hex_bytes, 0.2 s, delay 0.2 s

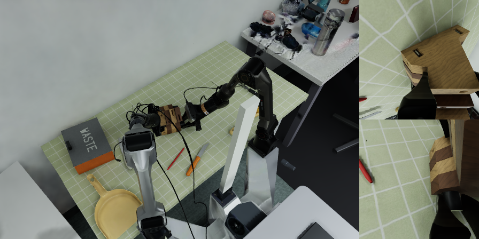R 16 1122 835, -73 68 -8, -29 -20 94, 27. L -84 1063 817, 36 70 62, -24 -57 79, 64. Camera 1147, 0 79 61, 100 0 0

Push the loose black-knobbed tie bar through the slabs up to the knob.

8107FB80980582180C96880080080080080080078D
